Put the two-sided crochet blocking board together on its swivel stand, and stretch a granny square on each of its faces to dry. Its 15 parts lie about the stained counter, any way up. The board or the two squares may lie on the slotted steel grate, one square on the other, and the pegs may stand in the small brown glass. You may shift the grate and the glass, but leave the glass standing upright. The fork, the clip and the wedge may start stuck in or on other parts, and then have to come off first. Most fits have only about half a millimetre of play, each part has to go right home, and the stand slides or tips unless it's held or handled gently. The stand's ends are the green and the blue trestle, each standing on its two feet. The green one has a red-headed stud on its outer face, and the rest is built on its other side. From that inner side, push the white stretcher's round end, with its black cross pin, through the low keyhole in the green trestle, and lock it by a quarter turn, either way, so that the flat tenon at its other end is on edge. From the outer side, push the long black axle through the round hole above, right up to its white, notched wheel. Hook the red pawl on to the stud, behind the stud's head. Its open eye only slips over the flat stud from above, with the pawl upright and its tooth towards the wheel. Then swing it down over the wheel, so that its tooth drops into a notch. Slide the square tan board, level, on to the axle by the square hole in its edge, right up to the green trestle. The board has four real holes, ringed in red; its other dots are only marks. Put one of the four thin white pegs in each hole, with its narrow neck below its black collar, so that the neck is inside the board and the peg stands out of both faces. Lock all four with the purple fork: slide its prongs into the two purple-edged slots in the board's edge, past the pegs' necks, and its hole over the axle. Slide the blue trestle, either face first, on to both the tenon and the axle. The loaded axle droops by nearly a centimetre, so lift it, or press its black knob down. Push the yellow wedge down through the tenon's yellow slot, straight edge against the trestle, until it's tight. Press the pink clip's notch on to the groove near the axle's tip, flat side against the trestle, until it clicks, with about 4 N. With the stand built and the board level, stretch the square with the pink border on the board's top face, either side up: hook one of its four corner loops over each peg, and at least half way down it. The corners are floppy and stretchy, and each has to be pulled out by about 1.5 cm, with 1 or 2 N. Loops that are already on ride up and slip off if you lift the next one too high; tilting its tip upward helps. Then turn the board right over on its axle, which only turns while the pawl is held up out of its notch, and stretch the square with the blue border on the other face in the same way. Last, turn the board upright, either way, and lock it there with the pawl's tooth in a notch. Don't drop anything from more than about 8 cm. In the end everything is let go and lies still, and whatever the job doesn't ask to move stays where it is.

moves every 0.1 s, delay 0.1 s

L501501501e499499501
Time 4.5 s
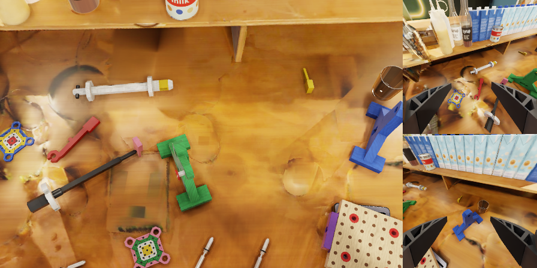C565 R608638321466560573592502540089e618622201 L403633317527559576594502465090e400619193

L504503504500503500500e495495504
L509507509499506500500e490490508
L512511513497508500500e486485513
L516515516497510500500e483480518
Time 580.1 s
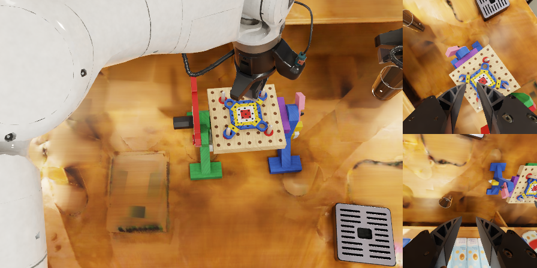C565 R579629346496596529400498492030e587530256 L522650340513599500447508416031e459557290

L476502501500508510500e497503502
L480502501500507508500e499503502
L486501502500505505500e499502501
L491501501500502503500e499501501
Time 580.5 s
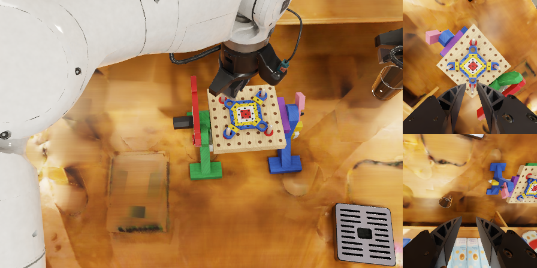C565 R579629346496596529400498492030e587530256 L513651341501600500437501423031e458558290

L497501501e500501501
hold
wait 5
L500508500
L500515500
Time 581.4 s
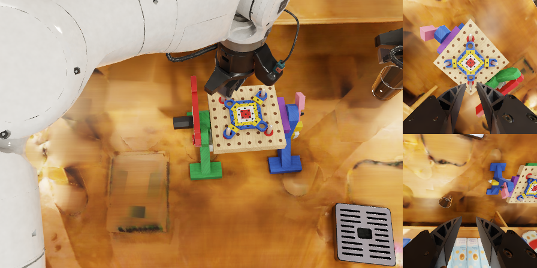C565 R579629346496596529400498492030e587530256 L511651341499600500436500423031e457558290

L499516500
L499514499
L499511500
L499510500
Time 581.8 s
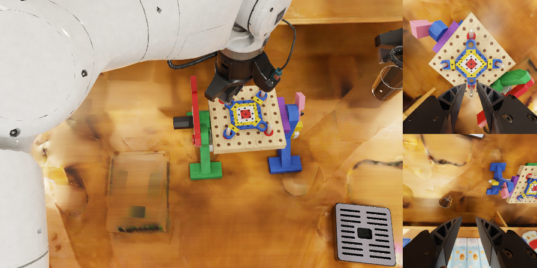C565 R579629346496596529400498492030e587530256 L511656341499600500436500423031e458561291

L500507500
L500506500
L499506500
L499505500
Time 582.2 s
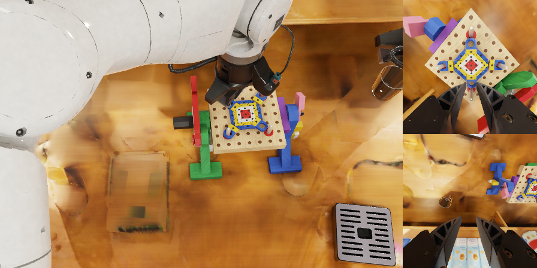C565 R579629346496596529400498492030e587530256 L511659341499600500436500423031e458562292

L499505500
L499506500
L499505500
L500503500
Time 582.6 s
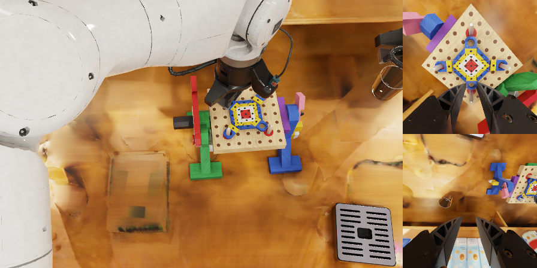C565 R579629346496596529400498492030e587530256 L511661341499600500436499423031e458563292

hold
hold
hold
hold
L499500501500501500469
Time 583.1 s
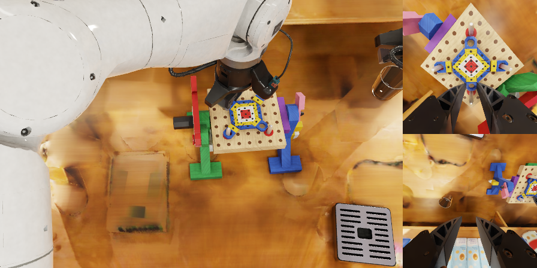C565 R579629346496596529400498492030e587530256 L511661341499600500436499423031e458563292

L499500500500501500469
L500500500500500500482
L500500500500500500482
L500500500500500500482
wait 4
L500495500505500507490
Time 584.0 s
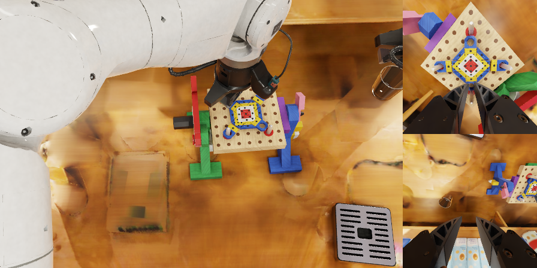C565 R579629346496596529400498492030e587530256 L511661341499600500435500424019e459563292

L500490500510500513490
L502486499512502515490
L500485500512502515490
L500485499512501516490
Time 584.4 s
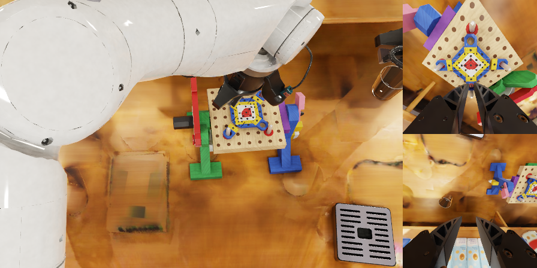C565 R579629346496596529400498492030e587530256 L511658342482598513436499423019e466559290

L501486499512501516490
L499492501506501508490
L496497503499501500490
L493498506497500497490
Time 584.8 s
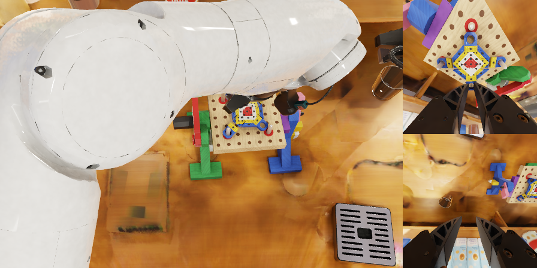C565 R579629346496596529400498492030e587530256 L511654341468592524435498424019e475555286

L494499505498499497490e485504506
L495500503498499497490e487504506
L497501502497499497490
L496500503498500497490
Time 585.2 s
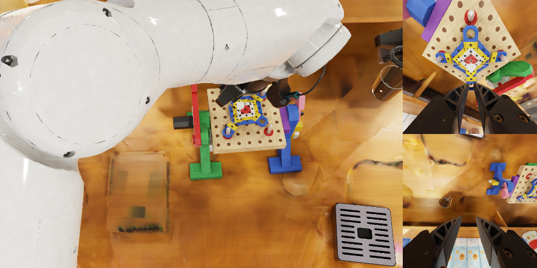C565 R579629346496596529400498492030e587530256 L509654343472594521435498424019e471556288

L496499503498500497490
L497499502
hold
hold
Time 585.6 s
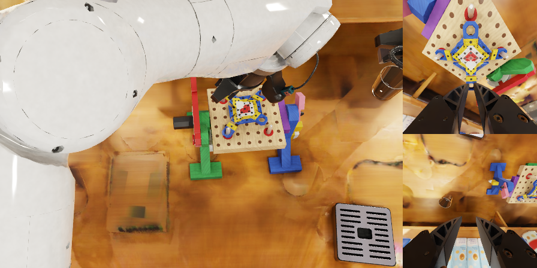C565 R579629346496596529400498492030e587530256 L508654344475595519435498424019e468557288

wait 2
L500502500498499498490
L500504500496499495490
L499505500496499495490
L499505500496499495490
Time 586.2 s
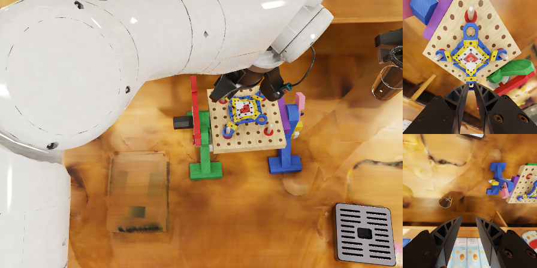C565 R579629346496596529400498492030e587530256 L508655344478596516436498424019e466558289

L500505499495500494490
L500505500495500494490
L500503501498499496490
L500504500498499497490
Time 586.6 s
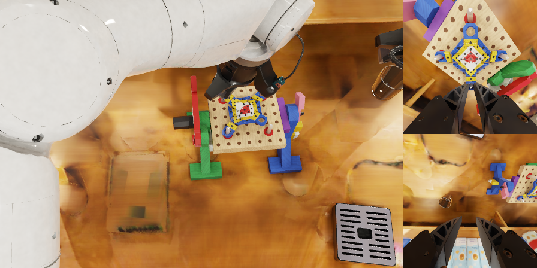C565 R579629346496596529400498492030e587530256 L508657344485598510435498424019e462560291

L500505499496500496490
L500506500495500495490
L500505500496499495490
L500505499496499496490
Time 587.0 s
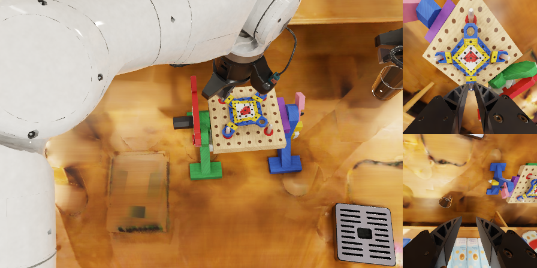C565 R579629346496596529400498492030e587530256 L508658344491599505435498424019e460562292

L500505499496500495490
L500506500496500495490
L499506500496499495490
L500504499498499497490
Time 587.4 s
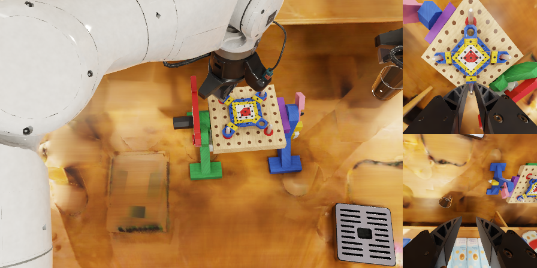C565 R579629346496596529400498492030e587530256 L508660344498600499435498424019e457564293

L499501500
hold
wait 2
L500500500500500500514
L500500500500500500513
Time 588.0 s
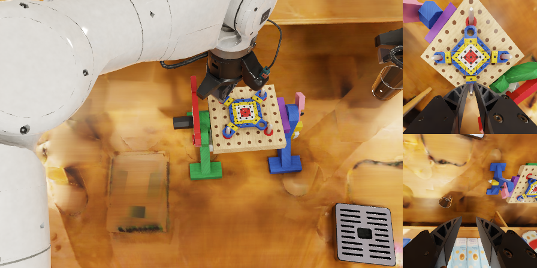C565 R579629346496596529400498492030e587530256 L508661344500600498436498423020e456565293

L500500500500500500511
hold
hold
hold
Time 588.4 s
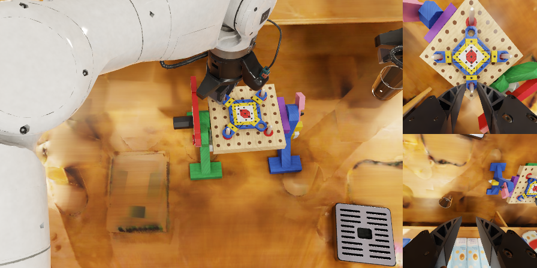C565 R579629346496596529400498492030e587530256 L508661344500600498436498423031e456565293

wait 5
L500488499
L500476499
L509472495
L516476489
L524487481
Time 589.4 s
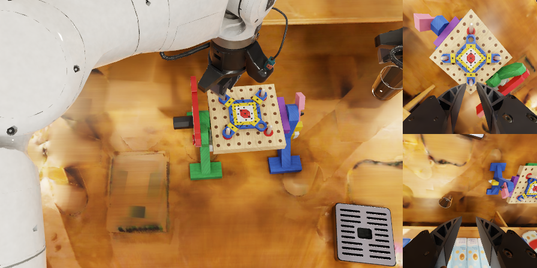C565 R579629346496596529400498492030e587530256 L509653342500600498436498423031e456561292

L525495479
L523499479
L514499488e511493496
L511500491e511494496
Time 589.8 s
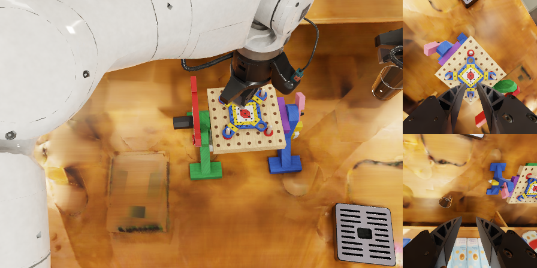C565 R579629346496596529400498492030e587530256 L518650335500600498436498423031e460558290

L510500492
L511500490
L510500491
L508500493
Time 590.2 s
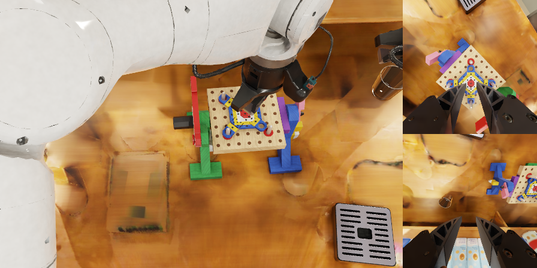C565 R579629346496596529400498492030e587530256 L522650332499600498436498423031e463557289

L507501494
L506501495
L505500495
L505500495
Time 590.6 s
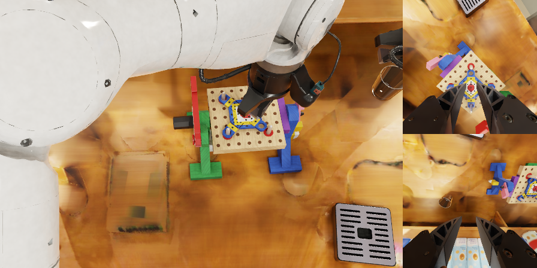C565 R579629346496596529400498492030e587530256 L524650330499600498436498423031e464557289

L505500495
L505500495
L503500497
L502500498
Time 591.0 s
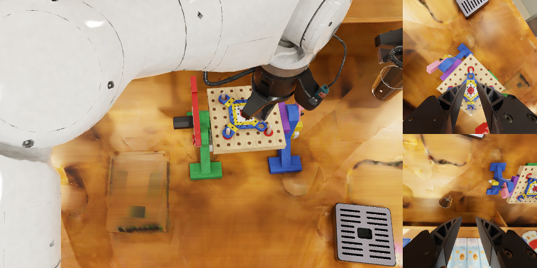C565 R579629346496596529400498492030e587530256 L525650329499600498436498423031e465557289

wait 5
L500509500
L500515500
L499517499
L499514499
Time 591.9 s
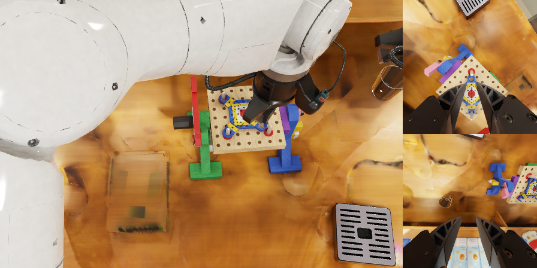C565 R579629346496596529400498492030e587530256 L526654329500600498436499423031e465558289

L499512500
L499511500
L499508500
L499506500
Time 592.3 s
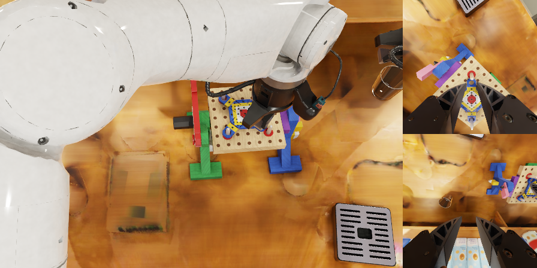C565 R579629346496596529400498492030e587530256 L526658328500600498436498423031e466560290

L499506501
L498506501
L498506501
L499506501
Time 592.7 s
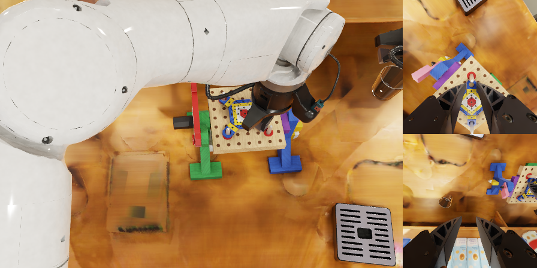C565 R579629346496596529400498492030e587530256 L526660328500600498436498423031e466561291

L499505500
L499503501
L499501501
L499501501
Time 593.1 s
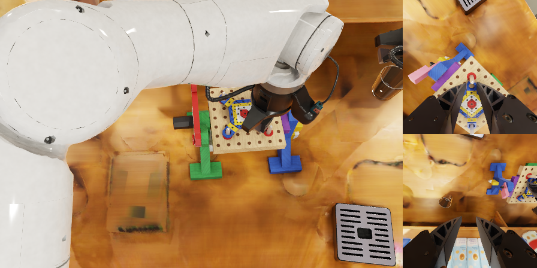C565 R579629346496596529400498492030e587530256 L526661328500600498436498423031e466561291

L499501501
L498501501
L498501501
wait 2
L499501501500500501469
L499500501500500501469
L500500500500500501482
L500500500500500500482
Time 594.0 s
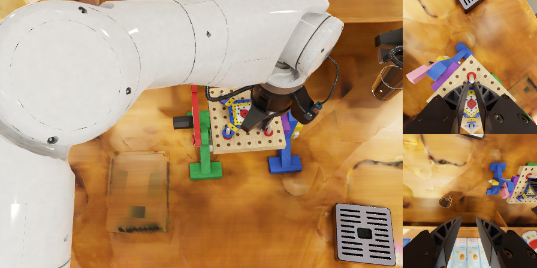C565 R579629346496596529400498492030e587530256 L526661328499600498436498423019e466562291

L500500500500500500482
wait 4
L500495500495500494490
L500490500490500487490
L498488503488498485490
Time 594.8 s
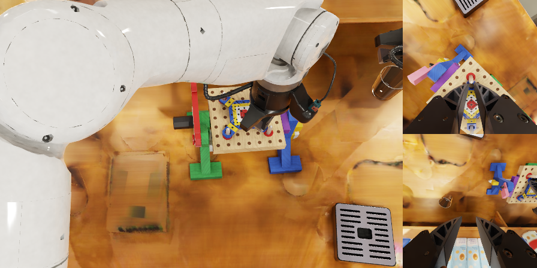C565 R579629346496596529400498492030e587530256 L526660328504600493435498424019e464563292

L499488503487498485490
L500488502487499484490
L499488502488499484490
L501493500494499493490
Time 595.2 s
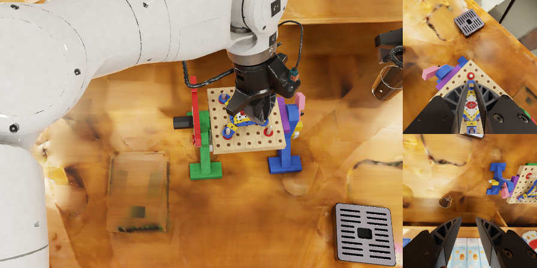C565 R579629346496596529400498492030e587530256 L526655328525594476435498424019e455567294

L504498498500499500490
L508499495503501503490
L506498495503501503490
L505498496502501502490
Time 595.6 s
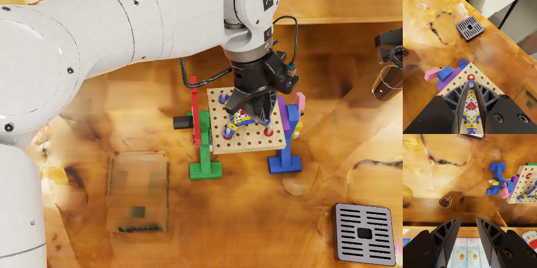C565 R579629346496596529400498492030e587530256 L527654328527593475436498423019e454568294

L504499497502500502490
L505499496502500503490
L505499496502501503490
L503499497
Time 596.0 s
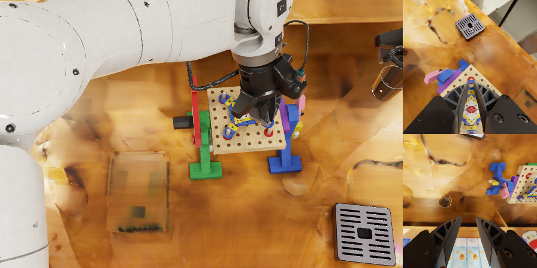C565 R579629346496596529400498492030e587530256 L528654326523595477436498423019e455566294

L502499499
hold
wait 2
L501501500503500502490
L501503500505500505490
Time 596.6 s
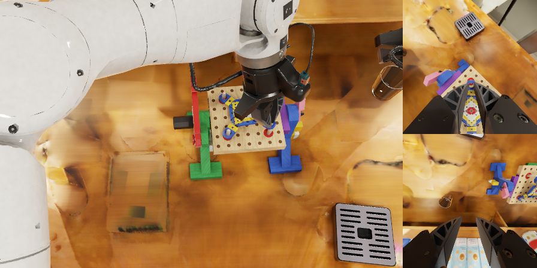C565 R579629346496596529400498492030e587530256 L529654326522595479436498424019e456566293

L501503498504501505490
L501504498504501505490
L501505499505500505490
L501505499505501505490
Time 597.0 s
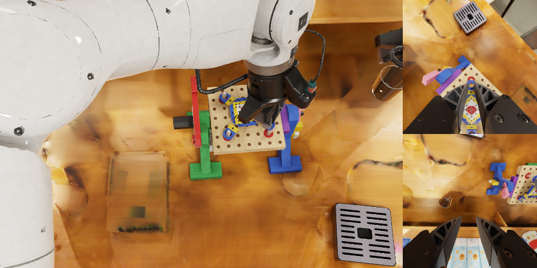C565 R579629346496596529400498492030e587530256 L529655326515598485436498423019e459564293

L500500500500500500490
L500500500500500500490
hold
hold
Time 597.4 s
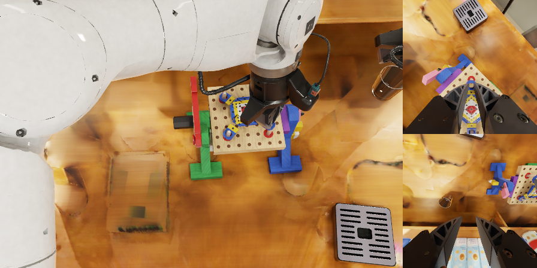C565 R579629346496596529400498492030e587530256 L529655326513598487436498423019e460562292

hold
hold
L501500498500500496490
L501499497500501492490
L502498496499501490490
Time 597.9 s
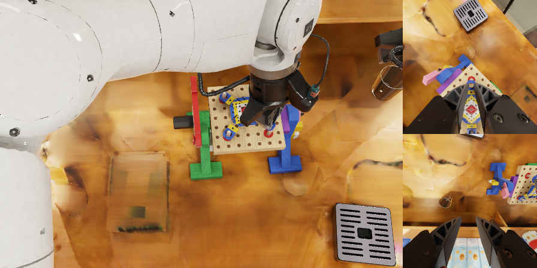C565 R579629346496596529400498492030e587530256 L529655326516598488436501423019e458562292

L502497495498501490490
L502498496499500494490
L501499498
L501499498
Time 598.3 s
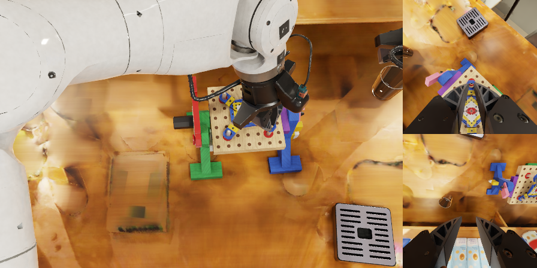C565 R579629346496596529400498492030e587530256 L529655325525596487435507424019e452563292

L501498499
L501498499
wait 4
L500502500502500503490
L500504500504500505490
L501505499504501505490
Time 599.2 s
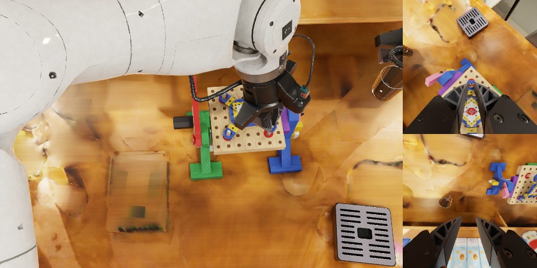C565 R579629346496596529400498492030e587530256 L529655325523596488436506424019e453562292

L500505499504500505490
L500506500505500506490
L500506500505500506490
L500506500505500506490
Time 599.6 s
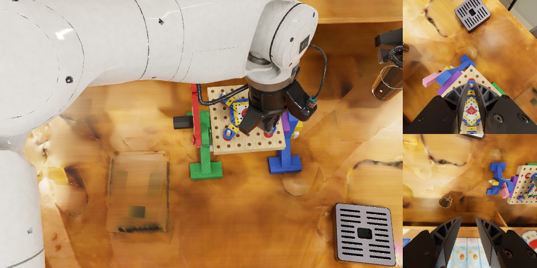C565 R579629346496596529400498492030e587530256 L530657325516598494436506424019e457560291

L499506500505500506490
L500506500505501506490
L500505500504501505490
L500505500504500505490
